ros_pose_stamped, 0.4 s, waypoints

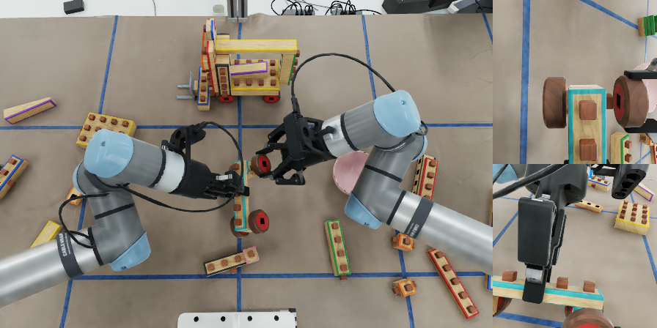R 437 -64 126, -3 72 -70, 99 12 8, 52. L 375 -10 112, -3 -70 -71, 2 -71 70, 32. Camera 186 -21 805, 35 -1 -94, -2 -100 0
right_pose: {position: {x: 0.4370, y: -0.0639, z: 0.1262}, orientation: {x: -0.599, y: -0.700, z: -0.286, w: 0.265}}
right_gripper: {position: 0.0516}
left_pose: {position: {x: 0.3749, y: -0.0101, z: 0.1124}, orientation: {x: 0.925, y: 0.003, z: -0.019, w: 0.379}}
left_gripper: {position: 0.0319}

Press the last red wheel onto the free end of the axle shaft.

right_pose: {position: {x: 0.4373, y: -0.0617, z: 0.1250}, orientation: {x: -0.601, y: -0.700, z: -0.280, w: 0.265}}
right_gripper: {position: 0.0107}
left_pose: {position: {x: 0.3749, y: -0.0099, z: 0.1122}, orientation: {x: 0.925, y: 0.003, z: -0.019, w: 0.379}}
left_gripper: {position: 0.0000}
